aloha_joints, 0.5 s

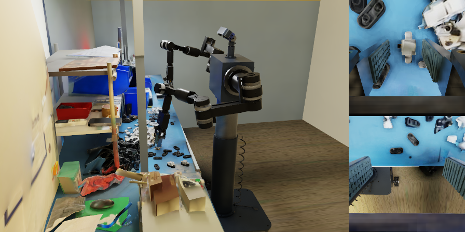R joints 18 5 -113 98 104 28, 324 -430 233, 2 1 -100, 1 -100 -1, 84. L joints 10 95 -61 113 -83 99, 442 40 43, 23 6 -97, 24 -97 0, 43. Camera 521 1776 857, -10 -93 -34, -99 10 0
[0.174, 1.651, -1.058, 1.966, -1.457, 1.729, 0.51, 0.307, 0.084, -1.968, 1.712, 1.823, 0.494, 1.00]

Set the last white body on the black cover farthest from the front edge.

[0.216, 1.657, -1.044, 2.004, -1.438, 1.729, 0.53, 0.307, 0.084, -1.968, 1.712, 1.823, 0.494, 1.00]
